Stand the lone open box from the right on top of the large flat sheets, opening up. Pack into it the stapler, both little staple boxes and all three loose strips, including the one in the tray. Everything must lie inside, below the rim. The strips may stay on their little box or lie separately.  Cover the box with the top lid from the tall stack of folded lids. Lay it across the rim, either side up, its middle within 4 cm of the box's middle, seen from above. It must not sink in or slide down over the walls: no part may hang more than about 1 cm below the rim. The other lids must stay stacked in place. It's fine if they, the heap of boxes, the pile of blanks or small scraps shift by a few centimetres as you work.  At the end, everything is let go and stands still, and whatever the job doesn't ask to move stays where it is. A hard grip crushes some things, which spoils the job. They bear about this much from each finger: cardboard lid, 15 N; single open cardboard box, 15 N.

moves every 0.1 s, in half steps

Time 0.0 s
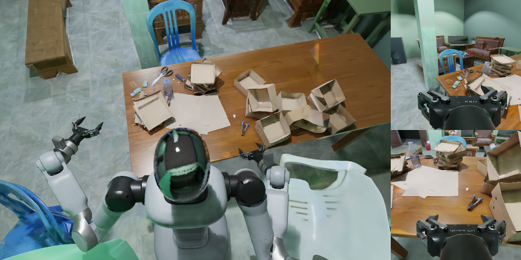C563 R569783374474558577595500532103e573744230 L367747395529528592595500470102e388760256

R495496527497498497460
R490492555494498492460
R484484591493494486460
R477480611492492485465e797344656
R476498613481488479478e783318720
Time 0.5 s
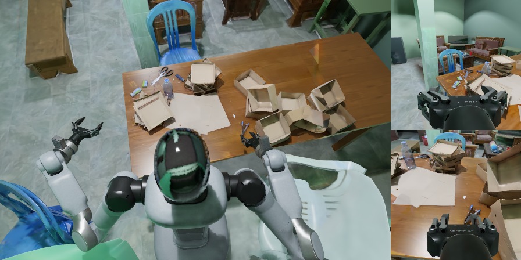C563 R566779392477563574595496532048e603732251 L367747395529528592595500470102e388760256

R476502618478488476488e710334760
R481492625481488473500e636314777
R491484623487488476500
R500484618487492476500
R502492625482492472500e420264741
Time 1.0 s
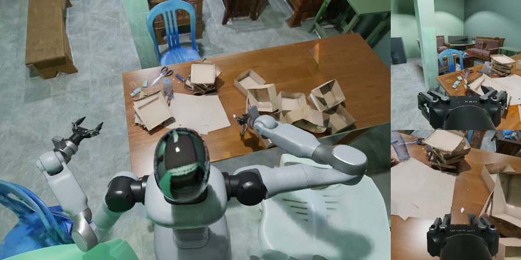C563 R561777420483577561591488541041e627679312 L367747395529528592595500470102e388760256

R489488637484490473500e395356702
R484484633485490477500
R498492624484492479500
R504492629486494480500
R519502626486494480500e382476609
